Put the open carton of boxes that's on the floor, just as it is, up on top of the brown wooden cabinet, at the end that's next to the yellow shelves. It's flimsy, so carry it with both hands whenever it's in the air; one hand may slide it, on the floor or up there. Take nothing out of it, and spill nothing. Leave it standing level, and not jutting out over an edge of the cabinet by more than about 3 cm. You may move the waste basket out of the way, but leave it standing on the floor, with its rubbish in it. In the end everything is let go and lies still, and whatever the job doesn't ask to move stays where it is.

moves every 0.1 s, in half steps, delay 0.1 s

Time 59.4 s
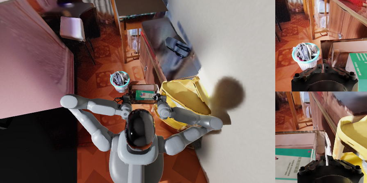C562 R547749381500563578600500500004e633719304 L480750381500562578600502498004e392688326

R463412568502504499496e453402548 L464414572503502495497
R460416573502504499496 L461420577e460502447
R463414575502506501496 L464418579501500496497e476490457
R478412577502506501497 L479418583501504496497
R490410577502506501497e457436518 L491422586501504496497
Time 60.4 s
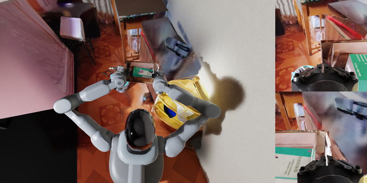C562 R546716412509561578599498490003e618691314 L479715419508561579599501489003e391682321

R537470523501506504497e504462463 L539482529
R546472516502506501497 L546488523499506498498
R557476519502506501497 L560492529499508498498
R570472522503508503497 L571488532501508498498
R548476516503506503497e510484470 L549490520
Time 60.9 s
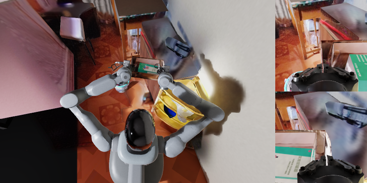C562 R558712417513561578599498485003e621687308 L492711428512560579599501484003e402678329

R549478511503506503497e511482466 L550494517499506498498
R563480511502506501497 L566494521499506496498e542506538
R575482515501508504497 L577498524499508496498e552510544
R550482509501506504497 L552496515499506498498
R550482509503506503497e513494472 L551496513499504498498
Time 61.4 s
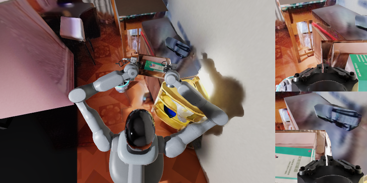C562 R570711419516561578598498481003e624687303 L504710432515560579598500481003e412678336

R563482511505506503497e516496467 L567496517501506498498
R577484510502508501497 L580498519501508498498e553510535
R552486506501506504497 L553502512499506496498e535516528
R552484506503504503497 L553498512499506496498
R563482509503506503497 L567496517499506498498
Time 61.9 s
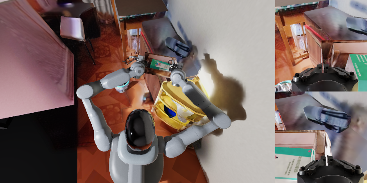C562 R584710421520560578597498477004e627688297 L519709438519559578597500476003e423678342

R577486510503508503497e515504471 L580498519499508498498
R550486509503506503497e508494475 L553500512
R552488506502506501497 L553502510e537516521
R565488509502506501497 L567502517499506498498e550518523
R577490508503508503497 L582504519499508496498
